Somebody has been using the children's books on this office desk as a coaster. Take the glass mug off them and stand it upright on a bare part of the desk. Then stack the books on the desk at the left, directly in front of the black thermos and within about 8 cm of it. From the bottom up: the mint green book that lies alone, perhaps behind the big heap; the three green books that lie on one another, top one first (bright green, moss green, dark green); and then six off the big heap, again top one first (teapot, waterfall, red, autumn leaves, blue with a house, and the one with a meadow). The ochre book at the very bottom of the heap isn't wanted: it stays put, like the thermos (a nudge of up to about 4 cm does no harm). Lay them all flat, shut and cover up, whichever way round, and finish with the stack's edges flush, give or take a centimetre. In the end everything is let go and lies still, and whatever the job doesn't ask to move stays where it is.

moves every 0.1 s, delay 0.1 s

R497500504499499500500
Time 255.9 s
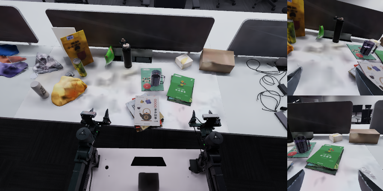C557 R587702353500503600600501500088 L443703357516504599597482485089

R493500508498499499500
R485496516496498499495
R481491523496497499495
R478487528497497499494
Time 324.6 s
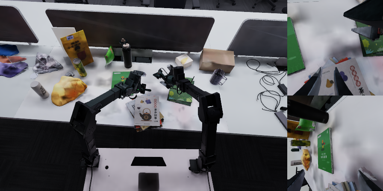C557 R532715422435553554561579495088 L506709399537570561592484464022

R537502495500500498500 L528514509
R537502494500500498500 L528514508
R537504494 L528514508502498499500
R536504494500500498500 L528514508502499499500
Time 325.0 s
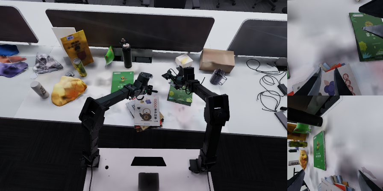C557 R546715420437555555563578494088 L516716401536570562592484464022

R536506495 L528514508502499499500
R537506495499500498500 L527514509
R536508494499500498500 L528515508502498499500
R536509493 L528515508503498499500
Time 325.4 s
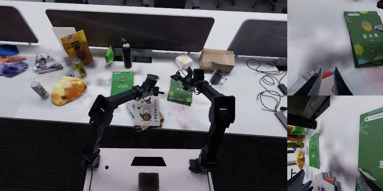C557 R561717418439557556565576493088 L527722404536569563592484464022

R535511493500500499500 L528515507
R535512494500500498500 L528514508
R535514495 L527514508
R534515495500500499500 L527515507
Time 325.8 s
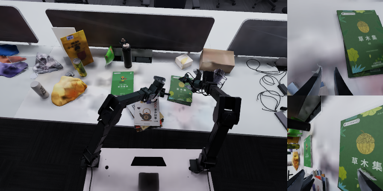C557 R575720416442557557566574493088 L537728406537568564592485464022

R520513496 L517510504
R516514496 L514509503501499500500
R514515496499498500500 L514508505
R519517496 L516510504
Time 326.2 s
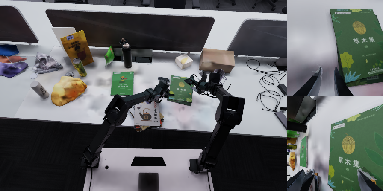C557 R584724415442558558567574493088 L544732408537567565592485464022

R512513497498500500500 L511508501
R507511498 L508506501
R506510498499499500500 L508504503
R508512498 L508505502
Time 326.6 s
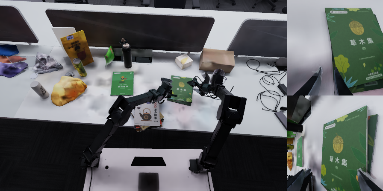C557 R588727414443559558568573492088 L548734408537566565592485464022

R507510499 L507506501501499500500
R504510499 L505505501
R504509499 L506503502
R503507499 L506501502
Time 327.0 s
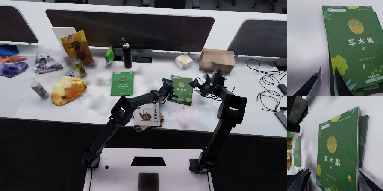C557 R591730414444559558568573492088 L550737409536566565592485464022

R503507499499500501500 L505501502
R502507499 L505502501
R501507499 L503502501
R500506499 L501502500
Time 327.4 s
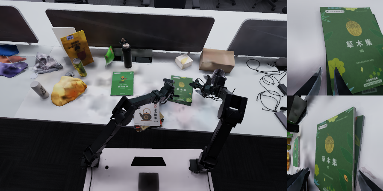C557 R592731414444559558568572492088 L552737409537566566592485464022

R498505499
R498505499
R499504499
hold
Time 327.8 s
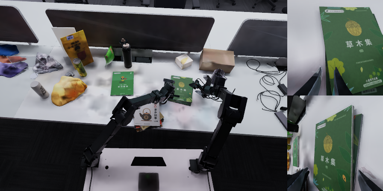C557 R592732413443559557568573492088 L551737409537566566592485464022

hold
hold
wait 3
R500503501 L501502500
R500506501 L501505500
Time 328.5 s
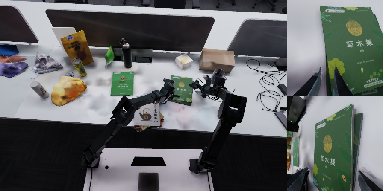C557 R592732414443559557568573492088 L552737409536566566592485464022

R501510501 L501508500
R501511500 L501509500
R500509500 L501509500
R500507500 L500509500
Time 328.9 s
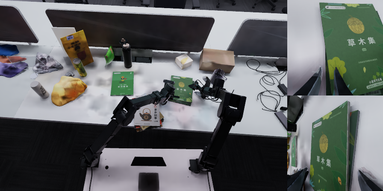C557 R592735414443559557567573492088 L552741409536566566592485464022

R501505500 L503505500
R501505499 L505502500
R501505498 L510502498
R501506498 L514502496
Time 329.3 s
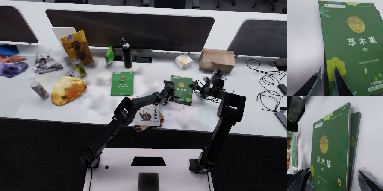C557 R592735414442558558567574493088 L553741409536565567592485465022

R501506498 L518502494
R502505499 L521503494
R502505499 L521503493
R501505499 L518503493
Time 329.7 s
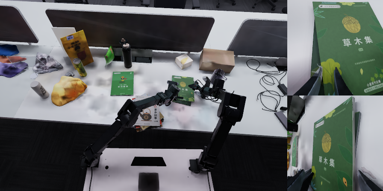C557 R592735414442558558567574494088 L560741408535565568593486465022

R501505498 L514503494
R501505498 L515502493498503499500
R500505498 L516503492498504499500
R499504497 L518503491498504498500
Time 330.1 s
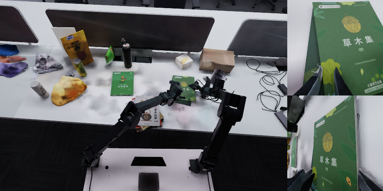C557 R593735415443558559568573493087 L561741409531565569594489468022

R499504497 L517503490498505497500
R498503496498500501500 L516503489498505497500
R501497496499500509500 L516503488498506496500
R503490496499500516500 L517503488497506496500
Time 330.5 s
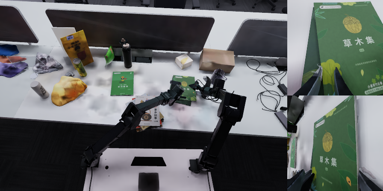C557 R593735415443557559567574494087 L562741410530565570595489469022

R504484496499499523500 L516503488497506497500
R503478497500499525500 L514503489497505498500
R497477499502498522500 L511503491498505498500
R491477501504497518500 L510503492498504498500
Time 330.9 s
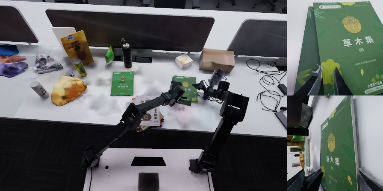C557 R597733414433544560548587489088 L564741409532565569594488468022

R485478502505496516500 L509503492498504498500
R479479502505495515500 L508503492497504499500
R478480502504494513500 L508503492497504499500
R479483501504494510500 L506504493498503500500
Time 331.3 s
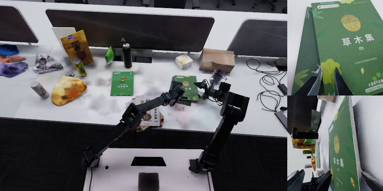C557 R595730415429534562536593490088 L565741408535565568593486466022

R487485500504495505486 L503503495
R492487500504495502486 L500502497
R493488499504495500463 L490493495
R494488500504495498470 L482485493498501500500
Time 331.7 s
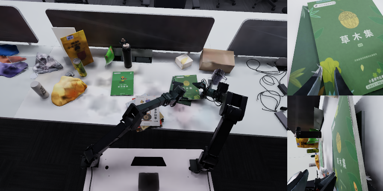C557 R593731415428533561534593489063 L566741406536565567592485465022

R494487501505496497460 L471478494
R496487501505497497468 L464470502
R498487502505497497480 L461463509504496500500
R499486502505498498495 L470466514505495499500
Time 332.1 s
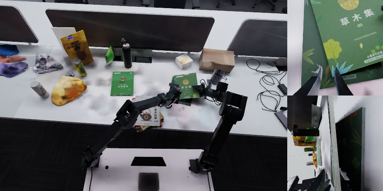C557 R592731414428536559537592489017 L557736399538570561591484462022

R499485502505498498490 L470470512504496499500
R499485503505498498490 L465473507503496500500
R499485503505498498488 L460469508503496500500
R499485503505498499493 L460465510505496500500
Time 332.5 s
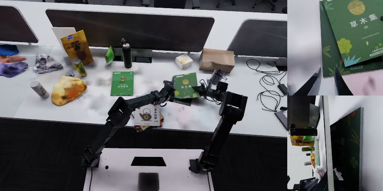C557 R592731414429538559540591490006 L547729398539570560591483462022

R499488502504499499494 L459468510504496500500
R501494501502500499495 L458470509504496500500
R501497501501500499495 L459471507504496500500
R500497500 L458471507504496500500
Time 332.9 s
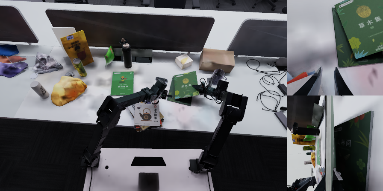C557 R592728415428536559541591493005 L534721398539570559591482462022

R500496500 L458471507503496501500
R500495500 L457472507503496501500
R500494500 L456474505503496502500
R500493501 L456476505502496502500
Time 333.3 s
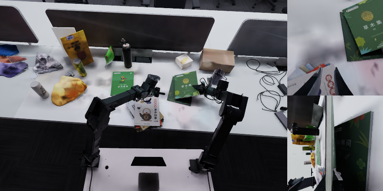C557 R592728415429537559541591492005 L522713397540570559591481462022

R499492501 L456476505502496502500
R499491500 L456476504502496502500
R499490500 L456477503502496502500
R499489500 L456477503502496502500
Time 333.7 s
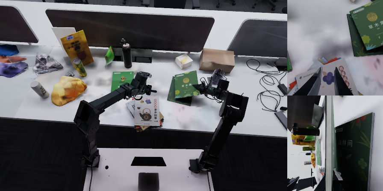C557 R592726415429537559541591492005 L509706396539570559591480463022

R499489500 L455478503502497502500
R499489500 L455478502502497502500
R499490500 L455479501502497503500
R499490500 L456479501501496503500
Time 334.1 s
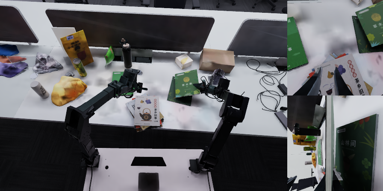C557 R592724415429537559541591492005 L496699395540571559591479463022

R499491500 L457481501501497503500
R499491500 L461483502501497503500
R499492500 L468484503502497502500
R499493500 L473486503502497502500
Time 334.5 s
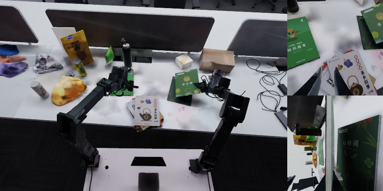C557 R592722415429537559541591492005 L485694394540572557591479463022

R499493500 L475487503502497502500
R499494500 L477488504502496503500
R499494500 L479489504503496503500
R499494500 L481490504503496503500
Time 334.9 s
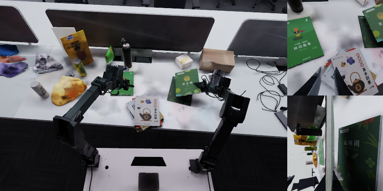C557 R592721415429537559541591492005 L480692393540572557591479463022

R499494500 L482491504503497502500
R499494500 L482492504502497502500
R499495500 L484492504502497502500
R499496500 L485493504502496503500
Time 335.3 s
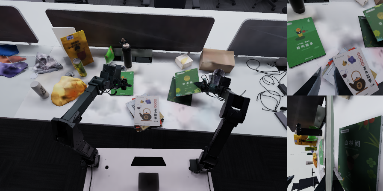C557 R592720415429537560541591493005 L478691393540572556590478463022

R499497499 L485492504502496503500
R498497499 L486492505503496503500
R498497499 L488493505503496502500
R499499499 L489494505503496502500
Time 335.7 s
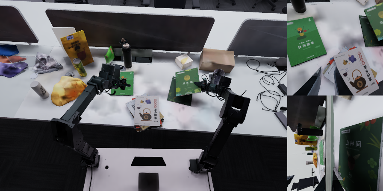C557 R592720415428537560541591494005 L477690392540572556590479463022

L489495506503496502500
L489495506503496502500
L489495506503496502500
L491496505502497502500
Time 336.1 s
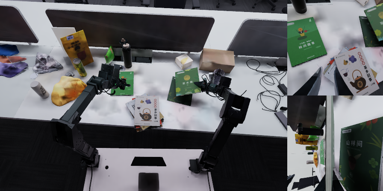C557 R592719415428536559541591494005 L476689393539572558591480464022

L495498503
L497498502
hold
hold
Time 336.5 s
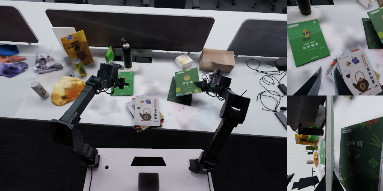C557 R592719415428536559541591494005 L474688394537571559592481465022

hold
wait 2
R495500501
R490499501
R478497503
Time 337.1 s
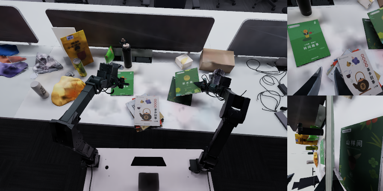C557 R591720415428536559540591493005 L474688394537571559592481465022

R469495505500499500495
R464496507
R464498508
R465499509
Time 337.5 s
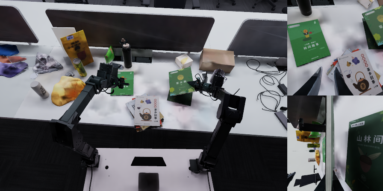C557 R577718416425535556539592494005 L474688394537571559592481465022

R465499509501502499495
R465499509
R465499509501502499495
R465499509
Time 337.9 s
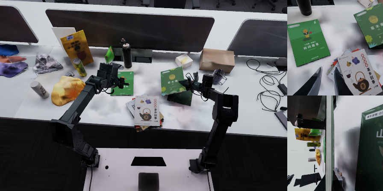C557 R562718417424536555539592495005 L474689394537572559592481465022

R465500509501502499495
R465501510
R465502511501502499495
R465502511
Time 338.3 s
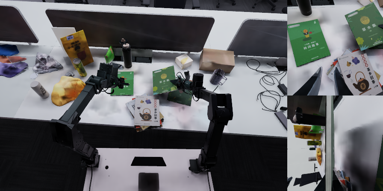C557 R548718418423536553540592495005 L474689394537572559592481465022

R465501511501502499495
R465501512502503499495
R465501512502503499495
R465501512502503499495
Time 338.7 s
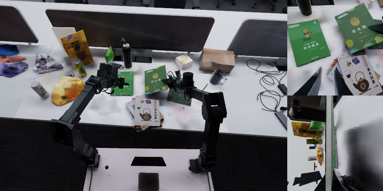C557 R533719420423536552540592496005 L474689394537572559592481465022

R465500512502503499495
R465500512502503499495
R464500512502503500495
R464500512501503500495
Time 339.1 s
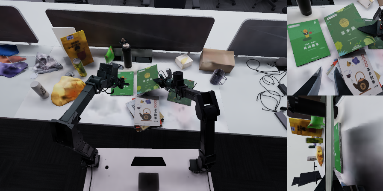C557 R519719422422536551540591497005 L474689394537572559592481465022

R464500512501503500495
R465500511501504499495
R465501511501504499495
R465503511501504499495
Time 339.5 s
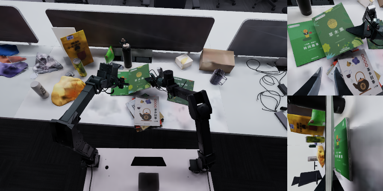C557 R504719424421536550540591498005 L474689394537572559592481465022

R465505511501503500495
R465508511501503500495
R467509511501504500495
R479506509501504499495
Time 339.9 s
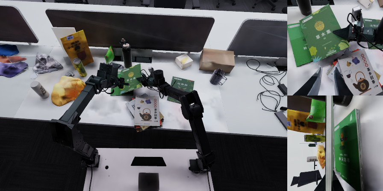C557 R490722426420536548540592498005 L474689394537572559592481465022

R483503509502504499495
R484502511502504500495
R484503511502505500495
R485504507501504500495
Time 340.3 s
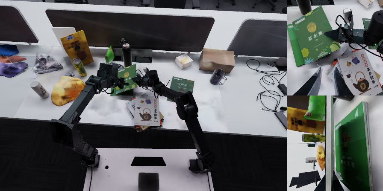C557 R483724427420536548541591498005 L474689394537572559592481465022

R488502507502504500495
R491500508502504500495
R493500509502504500495
R493500508502504500495
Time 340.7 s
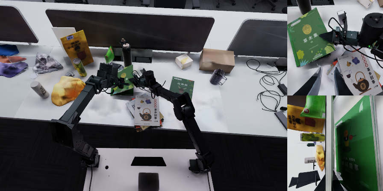C557 R479725427420537547541591498005 L474689394537572559592481465022

R493501508502504500495
R494500507502504500495
R496499507502504500495
R498498507502504500495
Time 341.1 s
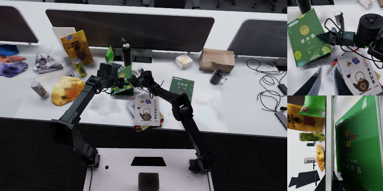C557 R476726427420537547541591498005 L474689394537572559592481465022

R499498508502505500495
R500498507502505500495
R500498507502504500495
R501498507502504500495
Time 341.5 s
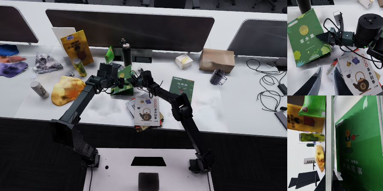C557 R476726427420537547541591498005 L474689394537572559592481465022

R501498507502504500495
R501498505502503500495
R500497503
R499497502
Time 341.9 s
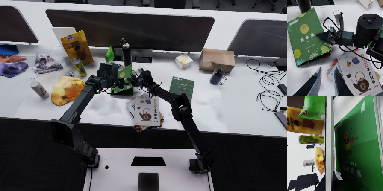C557 R476726429422537550541591497005 L474689394537572559592481465022

R499498501
hold
hold
hold
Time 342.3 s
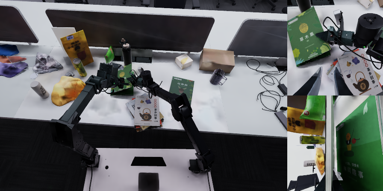C557 R476726429422536550541591498005 L474689394537572559592481465022

R497503497
R494505493500502500495
R494507492
R495507493
R498503497
